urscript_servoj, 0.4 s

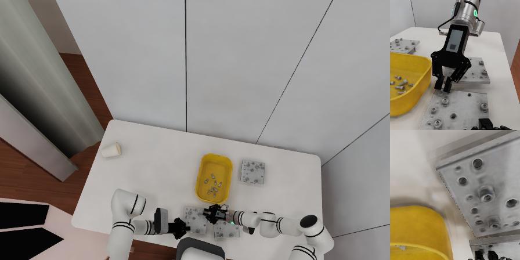R joints 53 82 -6 79 49 17 15, 301 -33 53, 18 70 -70, -97 23 -1, 14. L joints -70 -107 67 -80 70 77 11, 220 42 54, 15 -80 -58, -98 -18 -1, 0. Camera 47 24 1359, 46 3 -89, 11 -99 2
servoj([0.9311, 1.4267, -0.1083, 1.3814, 0.8540, 0.2880, 0.2678]) # right
rq_move(200) # right
servoj([-1.2242, -1.8698, 1.1673, -1.4017, 1.2289, 1.3523, 0.1933]) # left
rq_move(255) # left

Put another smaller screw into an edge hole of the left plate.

servoj([0.9029, 1.3086, 0.0762, 1.5956, 0.7181, 0.0043, -0.0136]) # right
rq_move(201) # right
servoj([-1.2287, -1.8699, 1.1673, -1.4060, 1.2270, 1.3504, 0.1932]) # left
